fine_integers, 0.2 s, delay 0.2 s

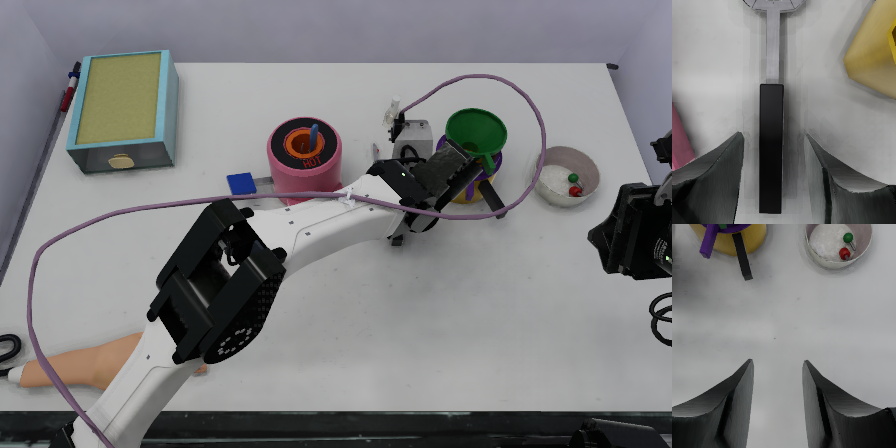R 248 -318 223, 82 7 -57, 9 -100 0, 32. L 405 -95 38, 71 0 -70, 1 -100 1, 42. Camera -35 16 727, 51 -1 -86, -1 -100 1
24774,-31786,22333,-27487,-1208,-14408,3236,40463,-9455,3794,28944,190,12161,4194

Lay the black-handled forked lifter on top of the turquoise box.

24767,-31786,22354,-27486,-1205,-14406,3362,40395,-9280,2066,29040,-113,12041,4301
